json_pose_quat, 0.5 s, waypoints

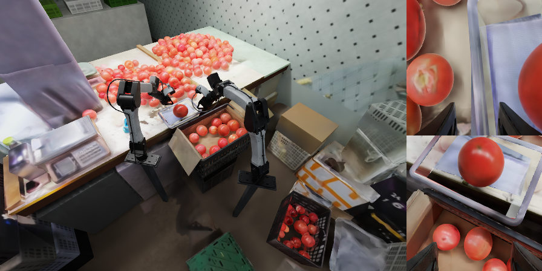R 344 49 204, 16 63 -76, 96 -27 -2, 62. L 458 306 92, 48 -43 -76, -73 -68 -7, 36. Camera -435 -122 891, 61 12 -78, 20 -98 0
{"right": {"position": [0.344, 0.049, 0.204], "rotation": [0.216, -0.750, -0.563, -0.271], "gripper": 0.062}, "left": {"position": [0.458, 0.306, 0.092], "rotation": [0.106, 0.856, -0.385, 0.328], "gripper": 0.036}}

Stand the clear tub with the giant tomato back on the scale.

{"right": {"position": [0.349, 0.046, 0.206], "rotation": [0.205, -0.753, -0.560, -0.279], "gripper": 0.061}, "left": {"position": [0.446, 0.313, 0.044], "rotation": [0.110, 0.884, -0.354, 0.284]}}
